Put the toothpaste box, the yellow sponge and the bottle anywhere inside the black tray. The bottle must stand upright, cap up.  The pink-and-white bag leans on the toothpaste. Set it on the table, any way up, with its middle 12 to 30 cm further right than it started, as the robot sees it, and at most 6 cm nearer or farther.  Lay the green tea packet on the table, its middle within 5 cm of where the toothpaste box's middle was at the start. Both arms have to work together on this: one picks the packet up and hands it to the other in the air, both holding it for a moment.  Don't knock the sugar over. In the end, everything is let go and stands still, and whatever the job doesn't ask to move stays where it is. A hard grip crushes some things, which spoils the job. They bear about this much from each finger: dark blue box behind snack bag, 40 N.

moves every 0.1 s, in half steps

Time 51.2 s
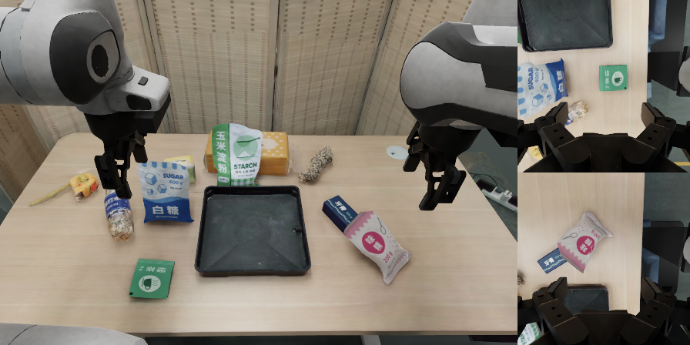C544 R571604352501600502498502400085e566521232 L445606356501600499496499400085e442520239

R493518510494490498463 L498508530500498500500
R487538519486480493463 L499514558498494498500
R487540521486478493463 L499516560498494498500
R484550529482474491479 L498524578494492498500
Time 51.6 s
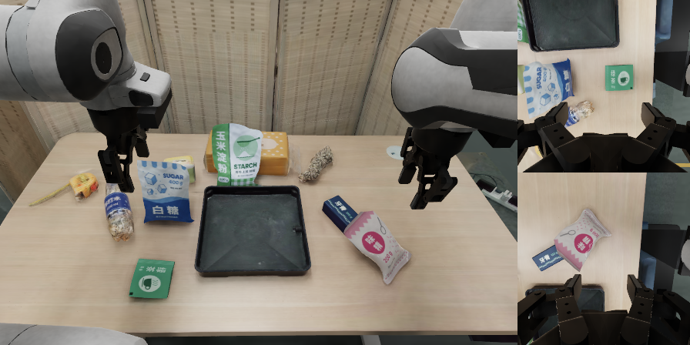C544 R569607352502600499504499400051e567519235 L445606361501600501496501400085e442519243

R486554535481472489494 L497530590494490498500
R488556539479470489500 L496534602494488498500
R492544534482476491500 L497528582494488496500
R492544536482476491500 L497530586492488496500
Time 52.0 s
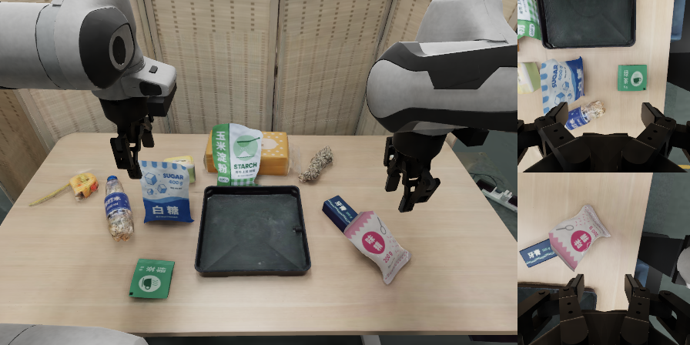C544 R567613355506599491515490402048e567516245 L445609372501600500499500400085e442514257

R492546536483474489500 L499528590494486496500
R490550538481470489500 L498528600494486494500
R490542532484476491500 L502524580496488494500
R490546534484474491500 L501528584494488494500
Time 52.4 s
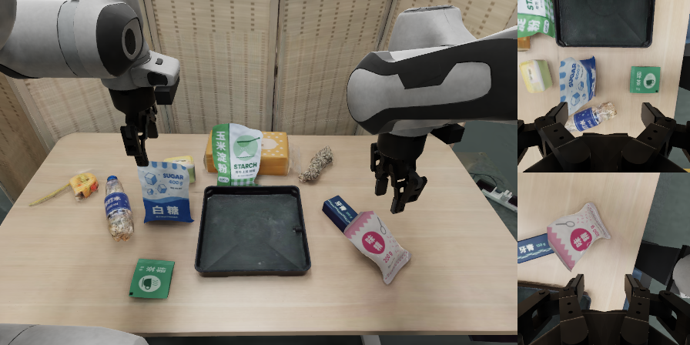C544 R565619358510598485525483405048e567513256 L444612384502600498503498400085e443513270

R490548534483472489500 L501530588494488496500
R490552536481468489500 L501530598496486496500
R490542532484476491500 L500524580496488496500
R490546534484476491500 L501528584496488494500
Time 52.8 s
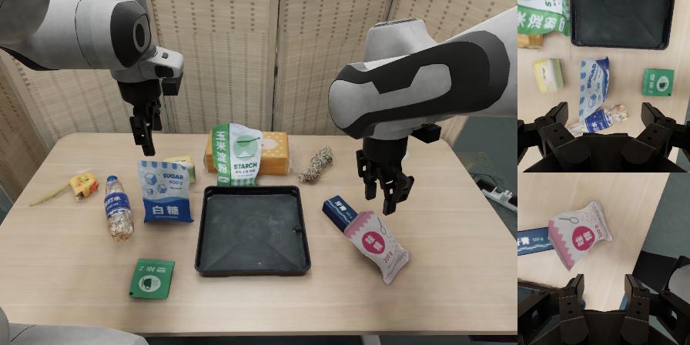C544 R563624361515597480534476409048e566513265 L444614393502600498506497400085e443513281

R490548534482474491500 L499530590496486494500
R490552536481470489500 L498530600496486494500
R490542530484476491500 L499526582496488496500
R488546529482474491500 L501532584496488496500
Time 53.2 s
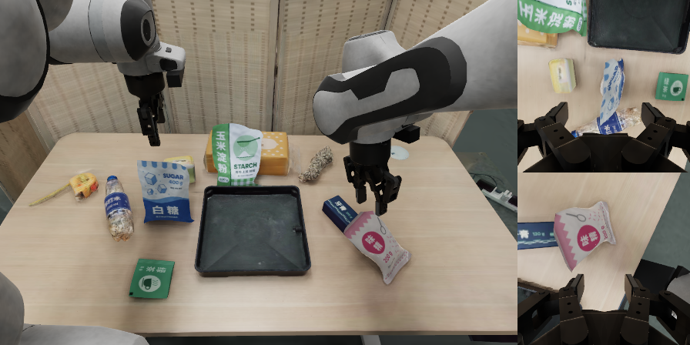C544 R561630364522594475543468416048e565513276 L444617406503600497510497401085e443515294

R490546532480472491500 L501536588496488496500
R490550534479468489500 L501540596496486494500
R493540526482476491500 L500532576496488494500
R491544526481476489500 L500548574496488494500
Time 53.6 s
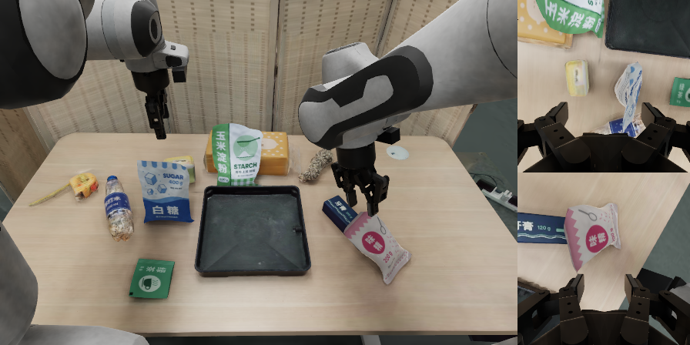C544 R559636368527592472552462424048e564515286 L444621417504600497513496401085e443519305

R490546528481474489500 L500560570496488496500
R490548530479470487500 L502570574496488496500
R493538526480476491500 L503556560496490496500
R493540526480476491500 L501568554496490496500
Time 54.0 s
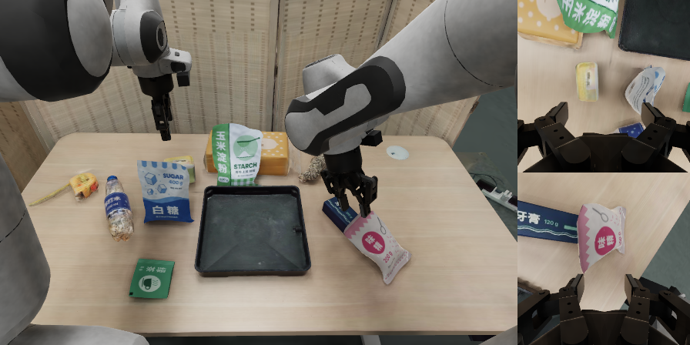C544 R557642371534589469558455433048e562517295 L443629424505600495516494401085e443524315

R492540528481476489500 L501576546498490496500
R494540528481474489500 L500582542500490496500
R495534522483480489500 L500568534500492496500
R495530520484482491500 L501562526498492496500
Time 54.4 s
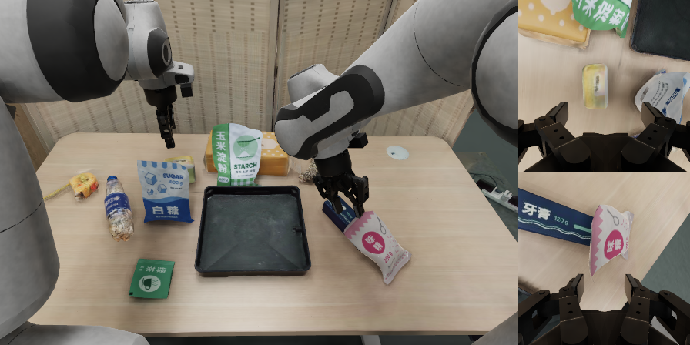C544 R555647373539586467563449441048e560521303 L443639429506600495518494402085e443528322

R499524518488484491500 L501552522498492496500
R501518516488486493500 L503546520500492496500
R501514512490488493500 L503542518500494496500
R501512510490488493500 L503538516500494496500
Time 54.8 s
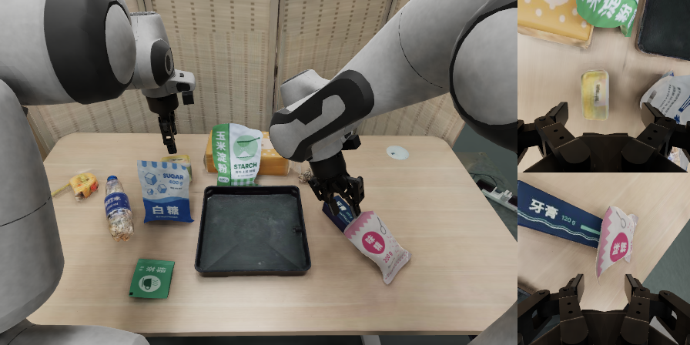C544 R554649375542584466565446446048e559523307 L443645430506600494518493402085e443531326

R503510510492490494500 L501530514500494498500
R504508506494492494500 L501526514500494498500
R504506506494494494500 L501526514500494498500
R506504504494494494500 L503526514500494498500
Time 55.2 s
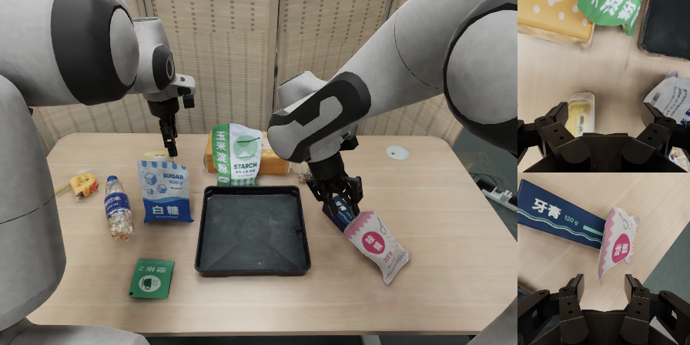C544 R554650375543584466565445447048e559523308 L443648431506600494519493402085e443532327

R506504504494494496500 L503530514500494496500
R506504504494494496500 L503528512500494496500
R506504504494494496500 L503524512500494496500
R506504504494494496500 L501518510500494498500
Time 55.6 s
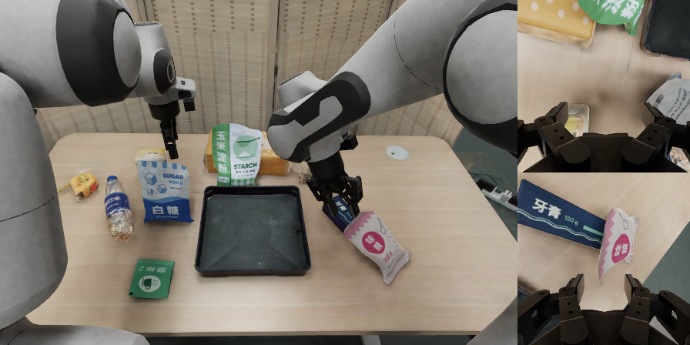C544 R554650376543584466565445448048e559523308 L443650431506600494519493402085e443533328

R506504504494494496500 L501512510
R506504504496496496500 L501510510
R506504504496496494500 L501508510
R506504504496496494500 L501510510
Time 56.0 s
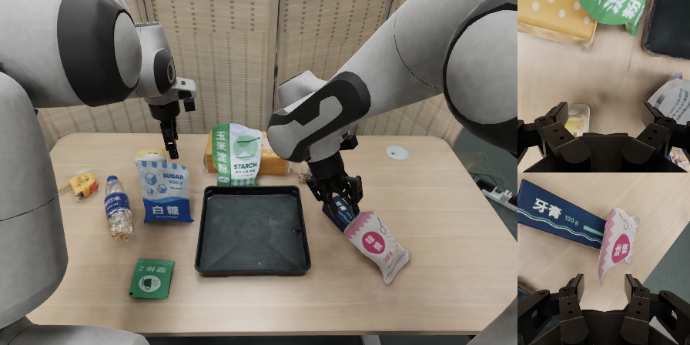C544 R554650376543584466565445448048e559523308 L443650431506600494519493402085e443533329

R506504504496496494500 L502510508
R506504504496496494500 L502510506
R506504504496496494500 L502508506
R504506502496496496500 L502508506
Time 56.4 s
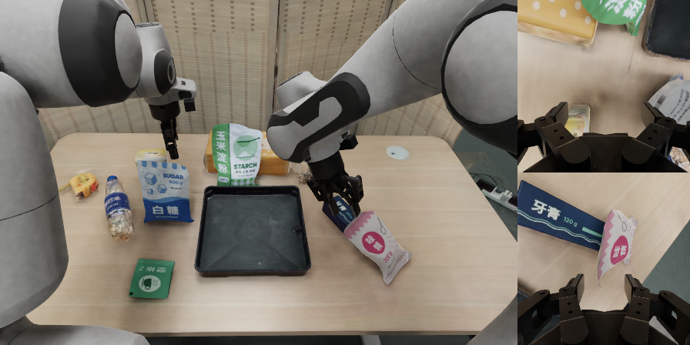C544 R555650376544583466565444449048e559524308 L443651431506600494520493402085e443533329

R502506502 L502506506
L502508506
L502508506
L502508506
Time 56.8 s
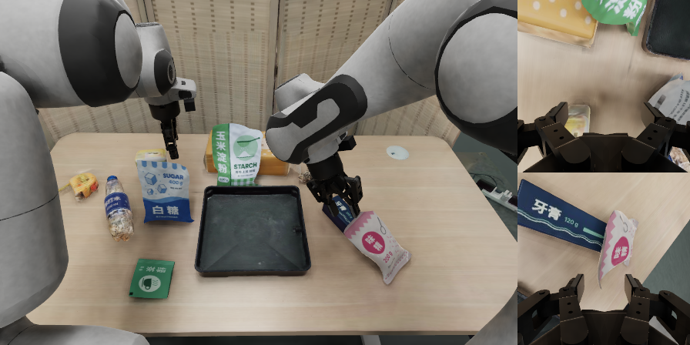C544 R555651376545582465565443450048e559524309 L443651431506600494520493402085e443533329

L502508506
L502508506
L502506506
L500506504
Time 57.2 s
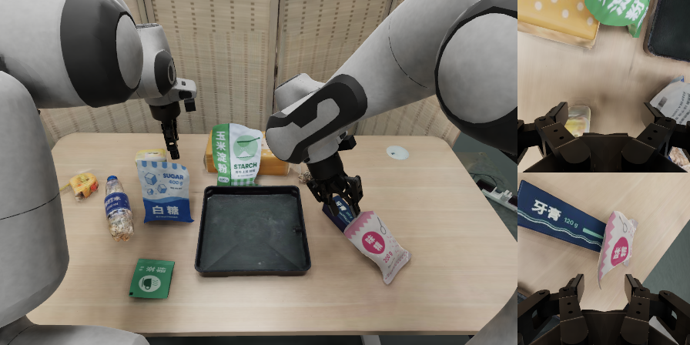C544 R555651376546582465565443450048e559524309 L444652432507600494521493402085e443534329

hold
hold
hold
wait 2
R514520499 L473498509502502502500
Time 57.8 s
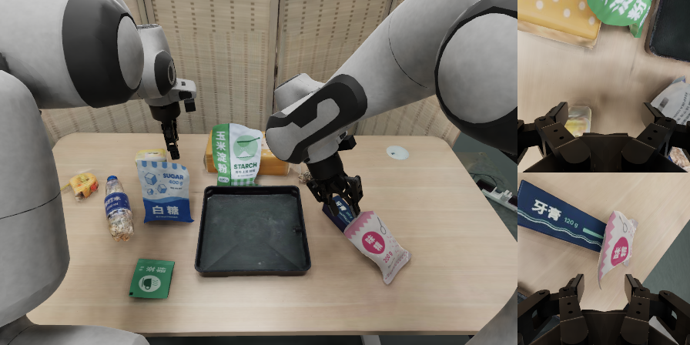C544 R555651376546582465565443450048e559524309 L443652432507600494521493403085e443534330

R528542500 L447498515504502504500
R536562492 L421500524506504506500
R543578486 L404502529508506508500
R535568486 L421504524506508508500
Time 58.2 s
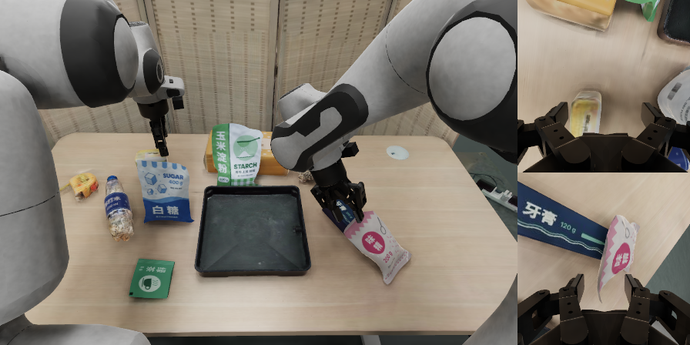C544 R559657375547581465565441452048e559526312 L433651435506600498523496403085e441535331

R529558486 L423512524505510510500
R521546487 L425518524505512510500
R513530491506502502460 L443544519503512510500
R508520492506504502460 L461566514501510510500
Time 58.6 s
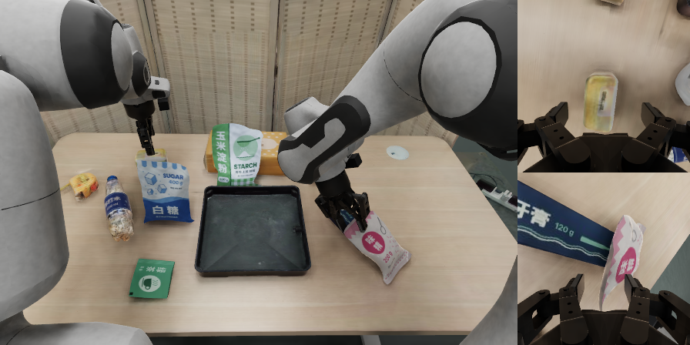C544 R562663374547581464565441453040e559528315 L424654438504600501523500403085e438538333

R506512494506504502460 L477584509500510508500
R504510498506504502468 L490592505498510506500
R502510500506504502479 L494580506498510506500
R502510500506504502481 L496562506500508506500
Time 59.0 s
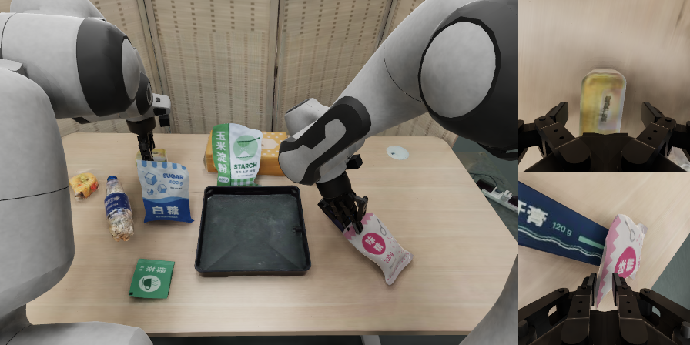C544 R562663373547580463565440453019e559528315 L422667439502600500522500403085e437543338

R502484498506504502481 L498534508500508504460
R502458498506504502482 L498512506500508504460
R502434496506504502490 L500498504500508504460
R502412496506504502490 L500492504500508504460
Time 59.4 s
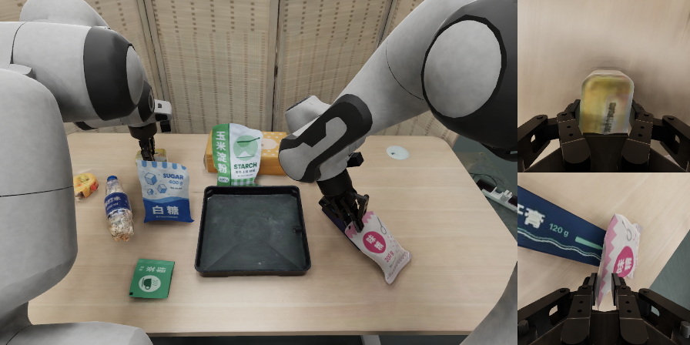C544 R563660374548580464565440452017e560527314 L422671440502600500522500403048e437546340

R500412494506502504490 L500494500500508504472
R497418490504502504490 L500496498500508504483
R495444484504504506490 L500468496500508504486
R493466480502506506490 L500442496500508504486
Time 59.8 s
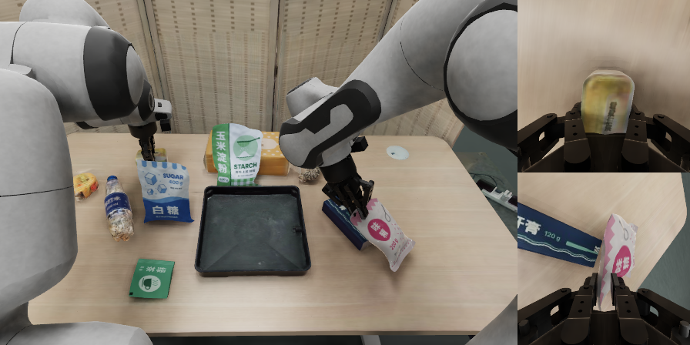C544 R563651376549581467565441452015e560524308 L422670440502600501522501403039e437545340

R493482478500506506490 L500434494498508504486
R493490476498506506490 L501422488498508504490
R493490476500506506490 L501424482496508504490
R493490478500506508490 L499432480496508504490
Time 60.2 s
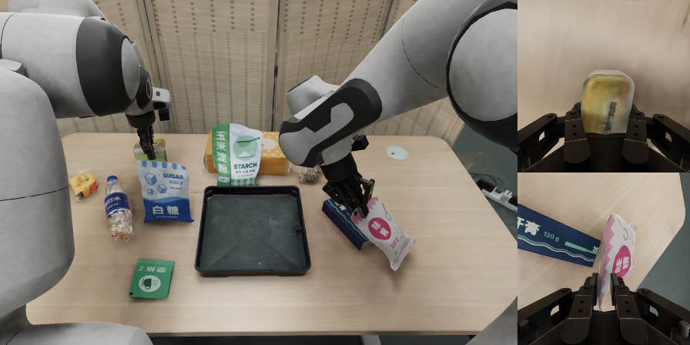C544 R563650376549581467565441452015e560523308 L422663442502600503522502403039e437543337

R493490478500506508490 L499442478494508504490
R493490478500506508490 L497452476494508506490
R493490478500506508490 L497466476494508506490
R493490478500506508490 L497470478496508506490
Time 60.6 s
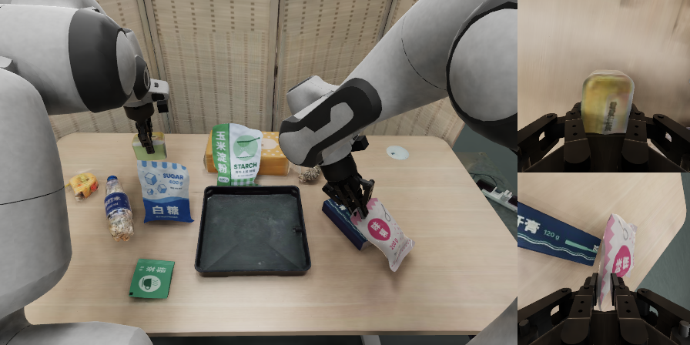C544 R563650375548581466565441452015e560523308 L422656442503600503522502402039e438540335

R495490480500506506490 L497472478496508506490
R499488486 L497470478494508506490
R501490490 L497466476494508506490
R498494494 L495464476494508506490
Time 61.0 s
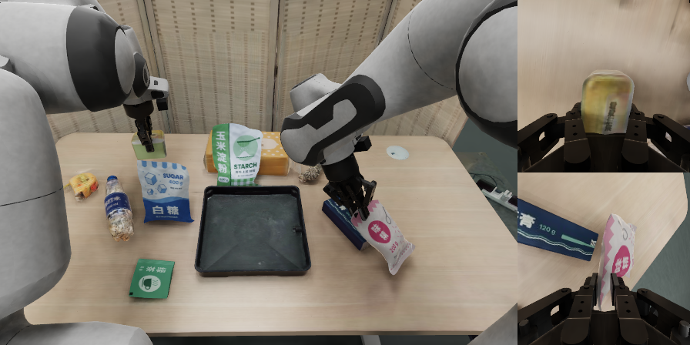C544 R563649373546582465565442450015e561522306 L422654442503600502522502402039e438539334

R498498496 L495468478496508506490
L495474480496508506490
L495482480496508506490
L495486478494508506490
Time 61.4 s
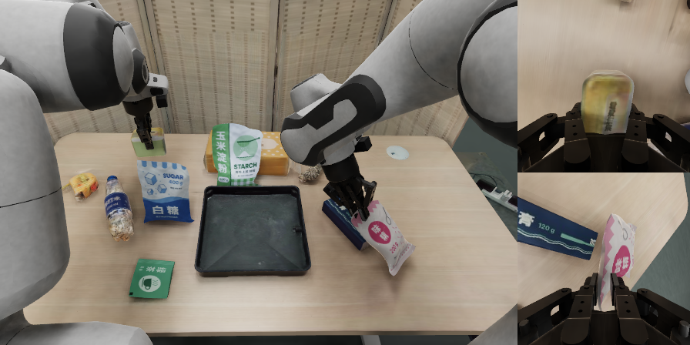C544 R563649373546582465565442450015e561522306 L423652442503600503522502402039e438538334

L495486478494508506490
L495486478494508506490
L495486480496508506490
L495486480496508506490
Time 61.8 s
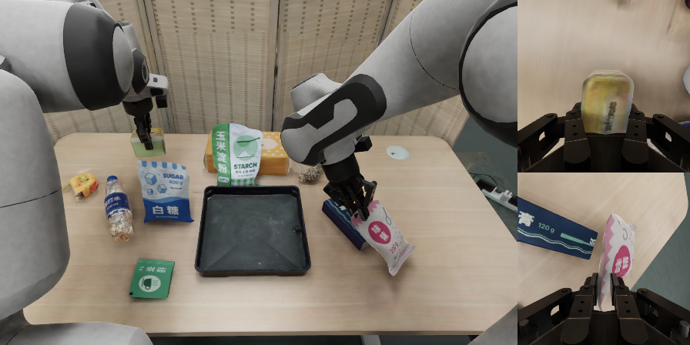C544 R563649373545582465565442450015e561522305 L422652441502600502521501402039e438538334

L497486482496506504490
L497488482496506504490
L497490482496504504490
L497490484498504504490
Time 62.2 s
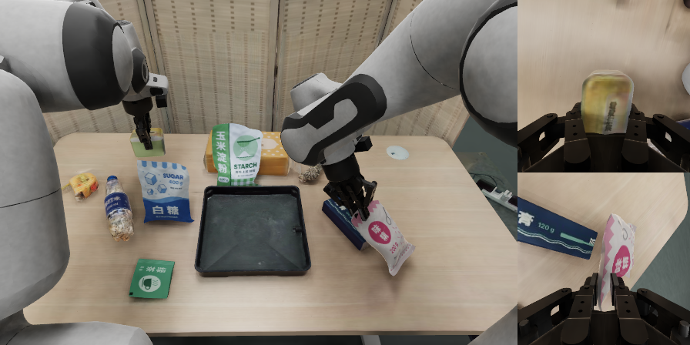C544 R563649373545582465565443450014e561522305 L422652441502600502521501402039e438538333

L497490484498504504490
L497490484498504504490
L497490484498504504490
L497490484498504504490
L499490484
L501494486
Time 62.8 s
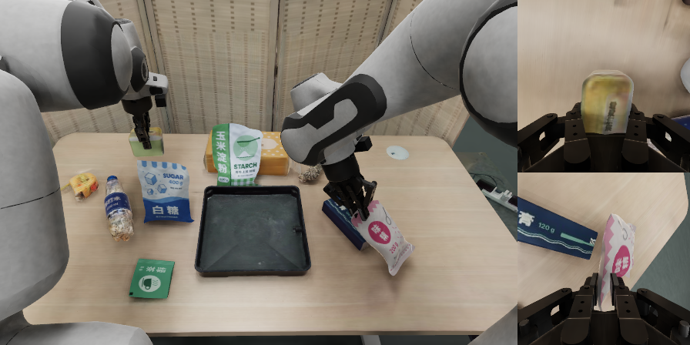C544 R562649373545582465565443450014e561522305 L422651440501600501519501402039e438538333

L503496488
L502500492
L502502496
L502504498
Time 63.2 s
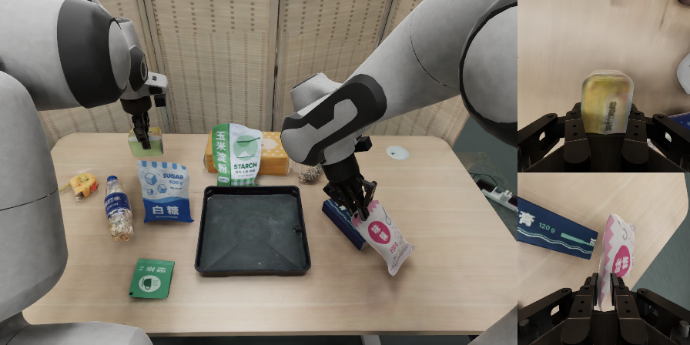C544 R562649373545582465565443450014e561522305 L422650439500600501519500402038e438536332

L502504498
L502504498
L502504500
R528502496500490498490 L512476493
R557502489500482498490 L523448487500504500490
R565502488500480496490 L527440485
R587498485500476492490 L537426480
